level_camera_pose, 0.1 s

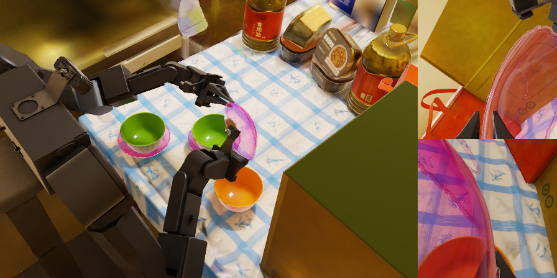R 106 977 718, 72 53 45, 64 -23 -73, 4. L 65 889 861, 71 -11 -70, -37 79 -50, 10. Camera 1169, 1 77 63, 100 -1 0
R527744429572553545564477427004 L516722465571489430463579450010

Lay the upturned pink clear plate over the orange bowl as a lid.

R527744429572553545564477427000 L516722465571489430463579451040
